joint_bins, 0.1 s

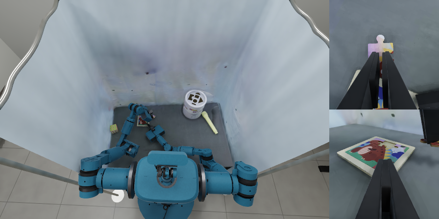R joints 132 -105 -12 48 -46 -39 -69, 512 173 20, 76 59 -28, 62 -79 1, 0. L joints -120 -105 110 -85 -15 96 35, 588 154 50, 20 -42 -88, -90 -44 0, 3. Camera -124 6 1382, 51 2 -86, 4 -100 0

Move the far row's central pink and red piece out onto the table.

128 128 128 128 128 128 128 0 135 120 142 128 148 121 96 0
